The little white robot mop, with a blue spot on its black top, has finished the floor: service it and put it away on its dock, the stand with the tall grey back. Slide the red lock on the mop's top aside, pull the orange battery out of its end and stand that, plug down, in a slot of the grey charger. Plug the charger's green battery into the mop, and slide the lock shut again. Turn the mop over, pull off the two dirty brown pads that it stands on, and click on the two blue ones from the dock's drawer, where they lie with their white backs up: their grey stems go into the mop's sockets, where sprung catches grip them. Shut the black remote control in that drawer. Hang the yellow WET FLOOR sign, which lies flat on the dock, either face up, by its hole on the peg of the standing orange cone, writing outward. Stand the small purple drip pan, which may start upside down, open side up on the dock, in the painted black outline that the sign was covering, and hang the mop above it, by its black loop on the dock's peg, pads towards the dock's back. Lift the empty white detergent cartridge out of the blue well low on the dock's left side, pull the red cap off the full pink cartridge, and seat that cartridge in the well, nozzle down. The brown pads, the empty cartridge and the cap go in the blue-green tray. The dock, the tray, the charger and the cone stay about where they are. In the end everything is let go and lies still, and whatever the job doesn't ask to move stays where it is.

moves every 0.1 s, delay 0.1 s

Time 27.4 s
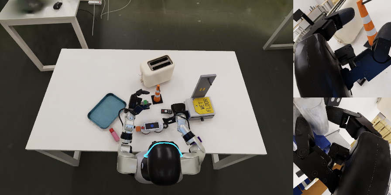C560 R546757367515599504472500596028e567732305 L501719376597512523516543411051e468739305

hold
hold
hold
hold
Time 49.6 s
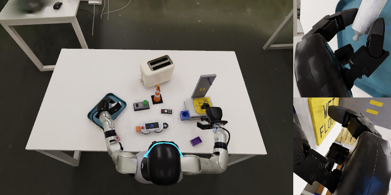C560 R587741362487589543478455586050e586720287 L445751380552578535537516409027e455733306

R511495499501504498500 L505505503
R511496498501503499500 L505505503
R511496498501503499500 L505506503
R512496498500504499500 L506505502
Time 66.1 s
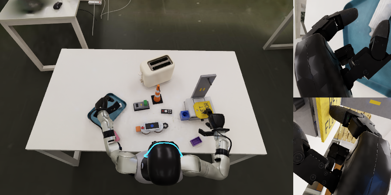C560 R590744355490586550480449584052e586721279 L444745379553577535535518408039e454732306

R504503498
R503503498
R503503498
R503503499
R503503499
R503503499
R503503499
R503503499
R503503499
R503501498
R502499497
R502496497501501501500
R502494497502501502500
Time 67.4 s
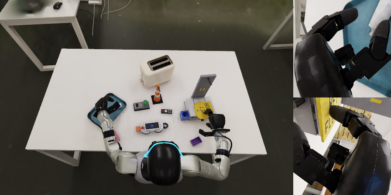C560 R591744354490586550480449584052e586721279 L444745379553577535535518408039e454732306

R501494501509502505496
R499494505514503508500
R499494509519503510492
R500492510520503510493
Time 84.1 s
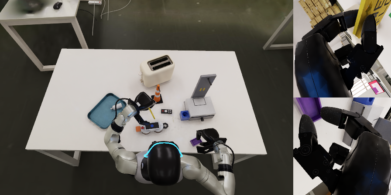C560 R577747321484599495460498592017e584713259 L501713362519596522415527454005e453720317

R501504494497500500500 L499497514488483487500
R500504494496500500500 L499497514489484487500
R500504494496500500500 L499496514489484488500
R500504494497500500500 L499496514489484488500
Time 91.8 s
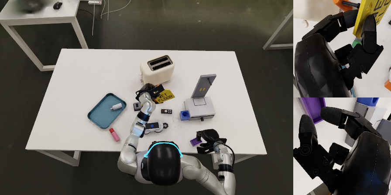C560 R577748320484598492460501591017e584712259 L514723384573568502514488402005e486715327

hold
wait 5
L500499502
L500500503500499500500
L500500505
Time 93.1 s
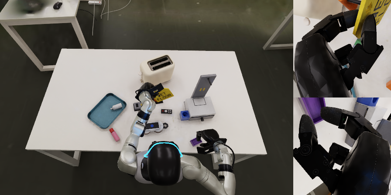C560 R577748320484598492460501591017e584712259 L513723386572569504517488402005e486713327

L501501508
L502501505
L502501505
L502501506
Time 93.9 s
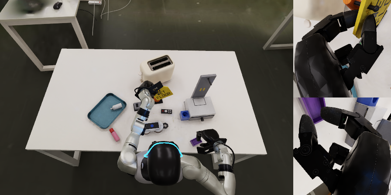C560 R577748320484598492460501591017e584712259 L512725390572570504517488402005e487710328

L502499502
L502498501
L502498500
L502497500
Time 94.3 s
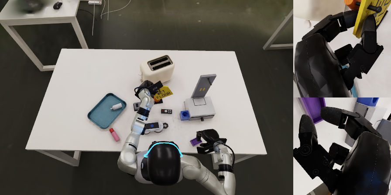C560 R577748320484598492460501591017e584712259 L512725391572569503517487402005e487710329

L502497500
L502497500
L502497500
L502497500
L502498500
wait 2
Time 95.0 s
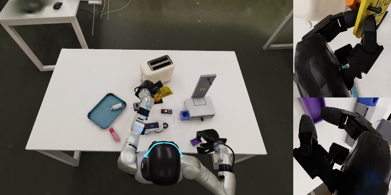C560 R577748320484598492460501591017e584712259 L512725391572569503516488402005e487709329

hold
R500504500
R500508501
R500513501
R499514501
R499514500501501500500
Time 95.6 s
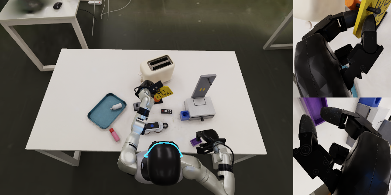C560 R577751320484598492460501591017e584713260 L512724391572569503516488402005e487709329

R499510500
R500508500
R500507501
R500509501
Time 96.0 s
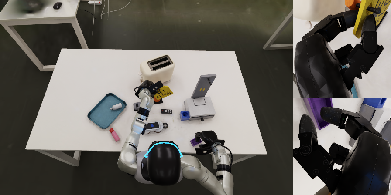C560 R577754320484598492460501592017e584715260 L512725391572569503516488402005e487709329

R499507500
R499506500
R499505500
R499504501500500500484
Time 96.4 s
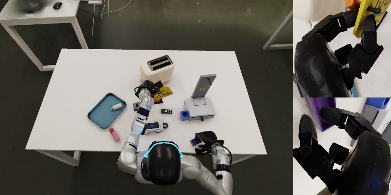C560 R577756320484598492460501592017e583716260 L512725391572569503516488402005e487709329

R499502501500500500484
R499501501500500500491
hold
hold
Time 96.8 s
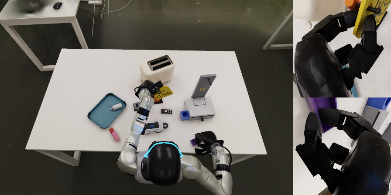C560 R577757320484598492460501592002e583716260 L512725391572569503516488402005e487709329

hold
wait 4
L500500500500500499524
L500500500500500499524
R500496500 L498499500500500500517
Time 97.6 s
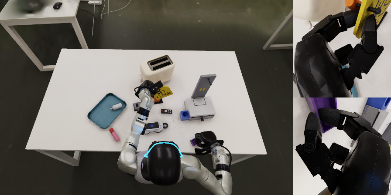C560 R577757320484598492460501592002e583716260 L512724391572569503516488402008e487709329

R500493500 L497498500500500500512
R501483505501501500500 L493494499500500500509
R502474512504502500500 L491491499500500499507
R504468523506503501500 L486489499500500500506
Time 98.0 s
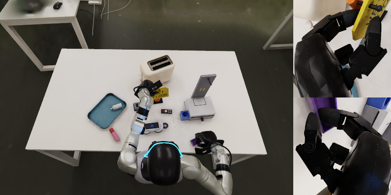C560 R577755321484598491461502592002e584716261 L511723391573568503516488402017e486709329

R506468530507505502500 L484490498500500502505
R506471530507505502500 L485491498501500502505
R507475532507506501500 L482495498503500504506
R508478534508507501500 L478499498504501506506
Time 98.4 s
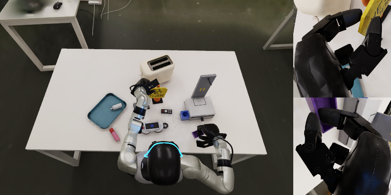C560 R578745330482598499465494594002e586715266 L506719391572569503515489402018e482709329

R509480537508508501500 L476499498505502507505
R507487525505506501500 L483498498504501506505
R507488527504505500500 L483501497505502507506
R507487532506506500500 L478505497506502509506
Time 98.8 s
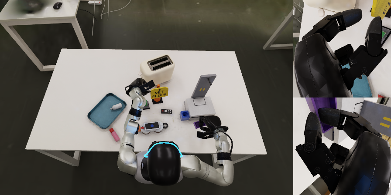C560 R580739341482598509472486595002e588716273 L499719390567574505514494401020e477712329

R508485539508507500500 L472507497508503511506
R508491527505506499500 L481503498506502508505
R508492528505506498500 L479503498506502508507
R508492533506506497500 L476505497507502510507
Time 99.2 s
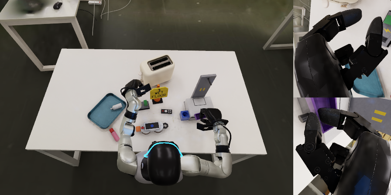C560 R581736352482597516478480596002e588716282 L492721389559580509511503401021e471716327

R509490541509507497500 L469508496508503512506
R509495529506506498500 L480504497507503508505
R510496529506506497500 L477504497508503509506
R510496534508507496500 L471506497509503511506
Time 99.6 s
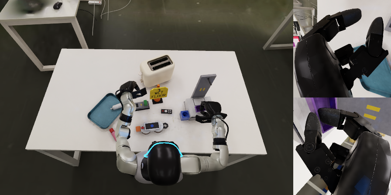C560 R583734364485596524484474595002e586717291 L483723388550586513506512401023e465719324

R509495534508506496500 L469506497509502511506
R509496526506506496500 L471507495509505511507
R507497521505504496500 L466508493510505512507
R504495515505502497500 L471506494508504509506
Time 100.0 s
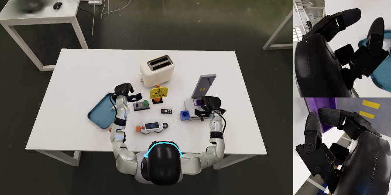C560 R585734374490595531490468594002e584718299 L472727387536591520499522402025e458722319

R504493509504501498500 L477506489507507508507
R501492504503500499500 L475508483506510510507
R499491504503500499500 L474512473503514511507
R499490504503499499500 L480513468501517509507
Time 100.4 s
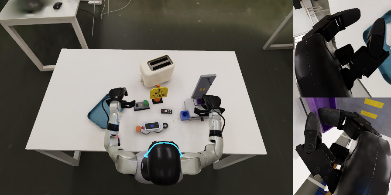C560 R586735376492594532491467594002e583718301 L463731382525594522486527405027e451725311

R499490504503499499500 L488506477501512505506
R499491504503499499500 L490505476500513504507
R499491504503499499500 L486507472499514505506
R500491504503500499500 L485508475499511505506
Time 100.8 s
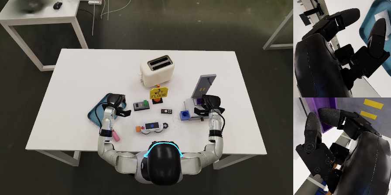C560 R586735376492594532491467594002e583718301 L459736373520597517466523409030e444725303

R500490504503500499500 L488507475500513504506
R500490504503499499500 L486508472499514506506
R499490504503499499500 L485507476499511505506
R499490504503499499500 L485507475499511505507
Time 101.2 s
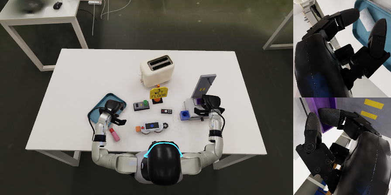C560 R586735376492594532491467594002e583718301 L456740364513599511448516416031e439723296

R499490504503499499500 L483509471499513505506
R499490504503499499500 L484508475499510504506
R499490504503499500500 L486506477499510504506
R500490503503500499500 L486506477499510504506
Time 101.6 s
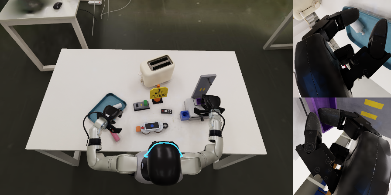C560 R586735376492594532491468594002e583718301 L453744355508599506434510426033e436720290

R499490503503500499500 L483507476499509505506
R499490504503500499500 L487503485500505503505
R500490504503499500500 L488503488500504503506
R500491503503499500500 L488502488500503503506
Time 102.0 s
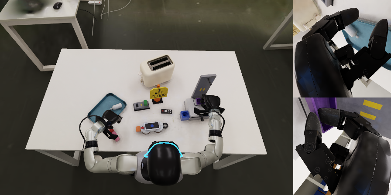C560 R586735376492594532491467594002e583718301 L451747348504600504424505435035e435718287

R500491503503499500500 L487504487499503504505
R500490503503499499500 L488502490500502503505
R500490503503499499500 L489501492500501502505
R500490503503500499500 L490500493500500502505
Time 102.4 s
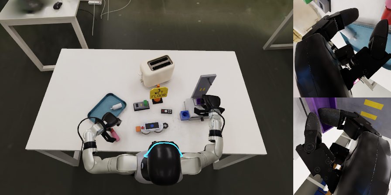C560 R586735376492595532491468594002e583718301 L449749345500600503419502441036e434718286

R500490503503500499500 L490500493500499502505
R500490503503500499500 L489500493500499502505
R500491503503499500500 L490501493500500502505
R500491503503499500500 L491499495
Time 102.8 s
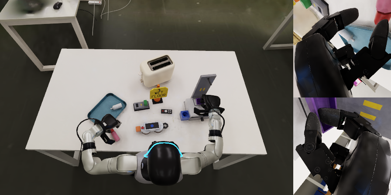C560 R586735376492594532490467594002e583718301 L448750342498600502417500444036e434717285

R501491503503500499500 L491499497
R501490503503500499500 L492498499501497500500
R501490504503500499500 L492498499501497500500
R500490504503500500500 L492497499501497500500
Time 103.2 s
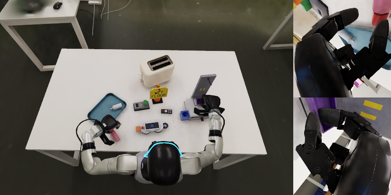C560 R586735376492594532490467594002e583718301 L448750342497600502416499445037e434717285

R500490503503500500500 L493497500500496500500
R500491503503500500500 L493497500500496500500
R500490503503499499500 L493498500500496500500
R500490503503499499500 L494497500501496499500
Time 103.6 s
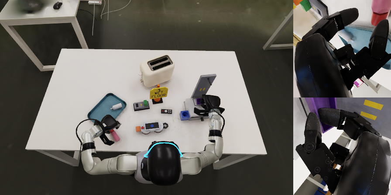C560 R586735376492595532491468594002e583718301 L448750341497600502416498445037e434717285

R500490504503500499500 L494497500501496499500
R501490504503500499500 L493497500501496499500
R500490503503500499500 L494497500501497499500
R500490503503499500500 L494497500501497499500
R500490504504499500500 L494497500500497500500
R500491503503499500500 L493497500500496500500
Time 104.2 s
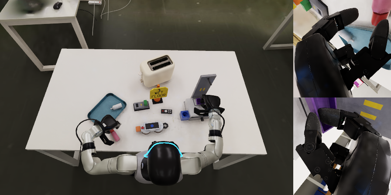C560 R586735376492595532491468594002e583718301 L448750342497600502416499445037e434717285

R500490504504500499500 L493497499500496500500
R500490504503500499500 L494497499501496499500
R500490504503500499500 L494497499501497499500
R500490503503499500500 L494496500501497499500
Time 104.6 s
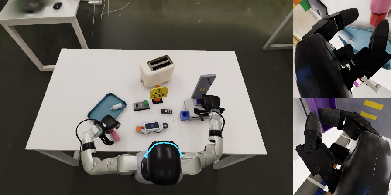C560 R586735376492594532491467594002e583718301 L447750341497600502416498445037e434717285

R500490503503499500500 L494497500501497499500
R500490503503500499500 L494497500501496499500
R500490504503500499500 L494497500501496500500
R500490504503500499500 L494497500501496500500
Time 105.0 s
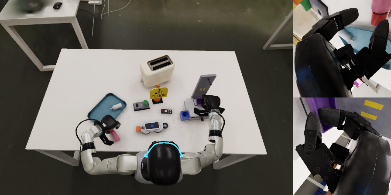C560 R586735376492594532490468594002e583718301 L447750341497600502416499445037e434717285

R500490503503499500500 L494497500501497500500
R500490503503499500500 L494497500500497500500
R500490503503500500500 L494497500500497500500
R501490504503500499500 L494498499500497499500
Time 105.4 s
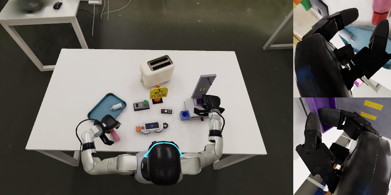C560 R586736376492594532490468594002e583718301 L448750342497600502416499445037e434717285

R501490504503500499500 L494498499500496499500
R500490504503500499500 L494497499501496499500
R500490503503500500500 L494497500501496499500
R500490503503500500500 L494496500501497499500
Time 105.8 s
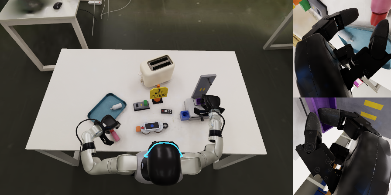C560 R586735376492595532491468594002e583718301 L447750341497600502416498445037e434717285

R499490504504499499500 L495496500501497499500
R500490504504499499500 L494497500501497499500
R500490503503499499500 L494497500501497499500
R500491503 L494497500501497499500
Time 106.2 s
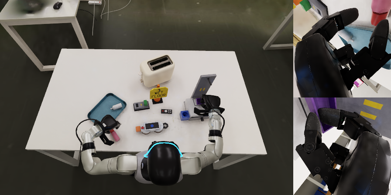C560 R586735376492594532491467594002e583718301 L448750341497600502416499445037e434717285

R500491503 L494498500500496500500
R500490503503500500500 L494498500500496500500
R500490503503500500500 L494497500500496500500
R501490503503500499500 L495497500501497499500
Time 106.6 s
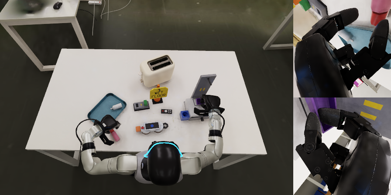C560 R586735376492594532490467594002e583718301 L447750341497600502417498445037e434717285

R501490503503500499500 L495497500501497499500
R500490503503499499500 L495496500501497499500
R500490503503499500500 L495497500501497499500
R500490503503500500500 L495497500501497499500
R501491503503500499500 L494497500501497499500
R501490503503500499500 L494497500501497499500
R500490503503500499500 L494497500501497499500
R501490503503500500500 L494497500501496500500
